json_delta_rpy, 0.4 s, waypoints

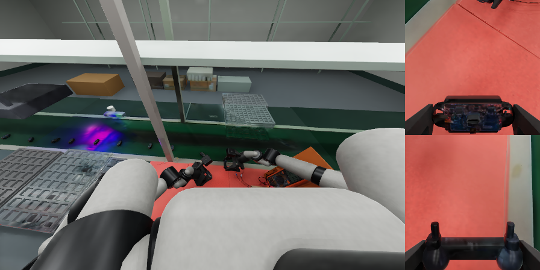R 406 -79 83, 0 72 -69, 100 1 1, 64. L 339 35 97, 28 -65 -70, -87 -48 11, 55. Base. Camera 62 61 694, 69 0 -72, 0 -100 0

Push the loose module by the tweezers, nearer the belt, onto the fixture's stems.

{"right": {"position": {"x": 0.0, "y": 0.0, "z": -0.1}, "rotation": {"roll": -0.1, "pitch": 0.1, "yaw": -0.1}, "grip": 0.25}, "left": {"position": {"x": 25.6, "y": -2.0, "z": 19.4}, "rotation": {"roll": -8.7, "pitch": -6.4, "yaw": -10.4}, "grip": 0.16}}
